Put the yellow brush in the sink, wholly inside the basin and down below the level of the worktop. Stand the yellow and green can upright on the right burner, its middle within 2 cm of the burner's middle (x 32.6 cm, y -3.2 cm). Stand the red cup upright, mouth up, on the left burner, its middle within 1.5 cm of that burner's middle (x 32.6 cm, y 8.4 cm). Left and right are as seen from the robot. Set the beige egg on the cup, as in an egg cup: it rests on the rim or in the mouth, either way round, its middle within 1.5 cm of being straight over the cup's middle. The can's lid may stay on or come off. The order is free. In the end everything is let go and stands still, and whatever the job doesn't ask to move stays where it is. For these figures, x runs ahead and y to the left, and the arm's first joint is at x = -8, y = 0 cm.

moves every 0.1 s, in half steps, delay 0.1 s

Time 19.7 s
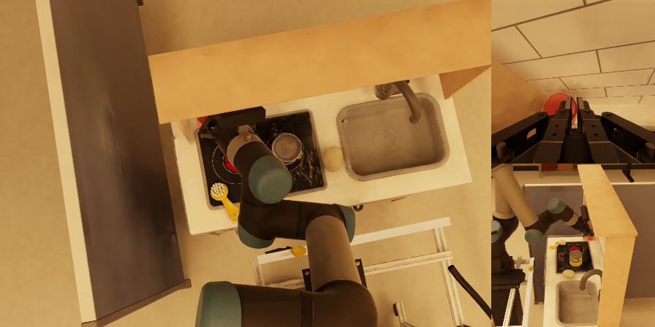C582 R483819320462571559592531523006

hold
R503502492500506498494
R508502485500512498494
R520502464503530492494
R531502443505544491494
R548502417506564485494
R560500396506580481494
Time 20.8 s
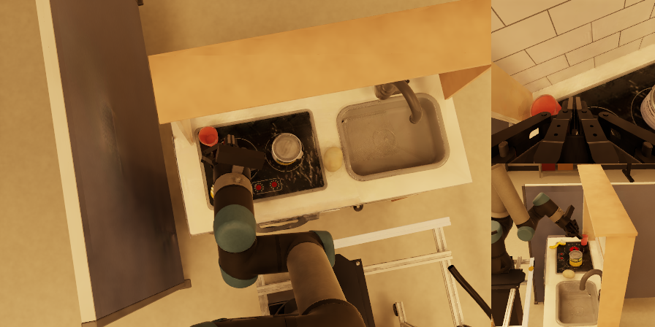C582 R492821303499572569596520480001

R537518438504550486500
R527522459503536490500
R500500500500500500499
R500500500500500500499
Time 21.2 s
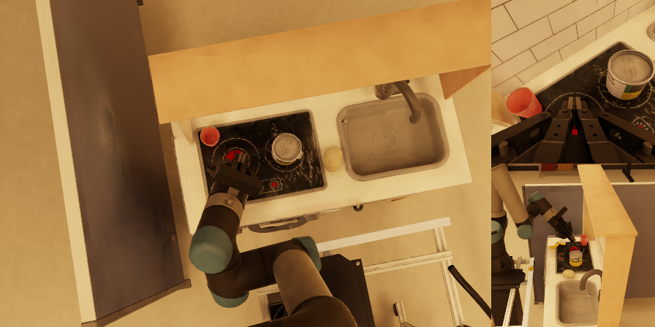C582 R497823295520570568590515459001

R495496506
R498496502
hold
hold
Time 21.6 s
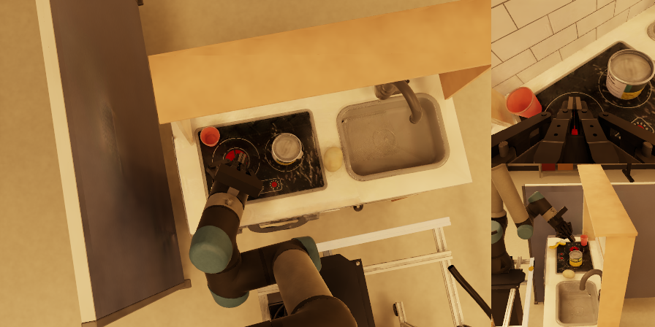C582 R497823295519570569590515460001

hold
R498498504500492500540
R495498506498484500540
R486496513496462498540
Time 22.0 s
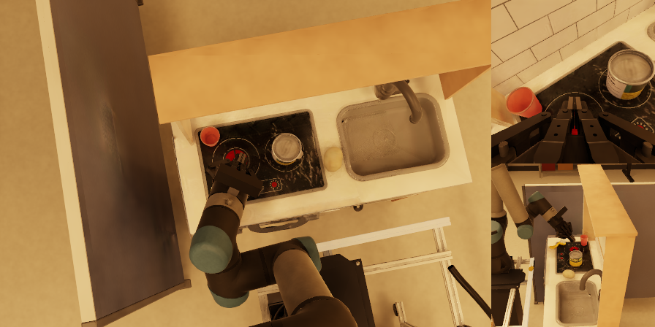C582 R497823295518570569591515460001

R480494518494440495540
R469492525495416491540
R462490530493396489540
R458488533495382487531
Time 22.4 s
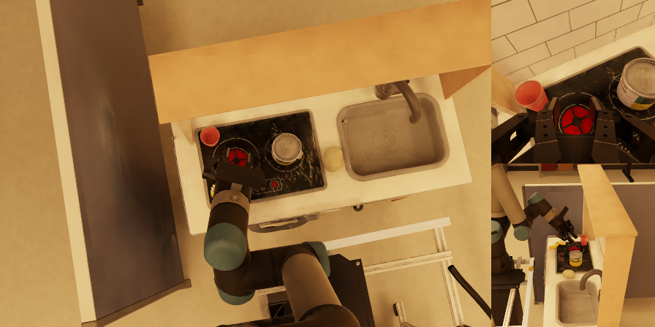C582 R495823297504572569597512481039

R456486535497374488527
R456484535500370486523
R456482535502370486513
R458480533503378488500
